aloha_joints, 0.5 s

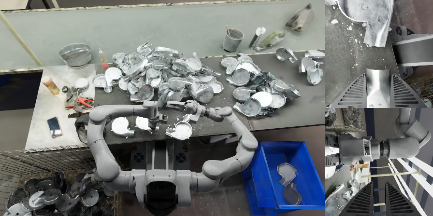R joints -20 -66 -85 -80 -38 60 -39, 512 -46 294, 18 98 6, 5 -7 100, 28. L joints -7 32 102 -113 -36 68 -50, 426 44 66, -3 -7 -100, -99 13 2, 57. Camera -107 13 1402, 47 -1 -88, 2 -100 2
[-0.123, 0.563, 1.776, -1.972, -0.637, 1.179, -0.879, 0.48, -0.356, -1.148, -1.487, -1.398, -0.655, 1.042, -0.681, 0.23]

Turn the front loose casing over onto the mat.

[-0.046, 0.494, 1.809, -1.944, -0.598, 1.196, -0.802, 0.14, -0.356, -1.148, -1.487, -1.398, -0.655, 1.042, -0.681, 0.25]
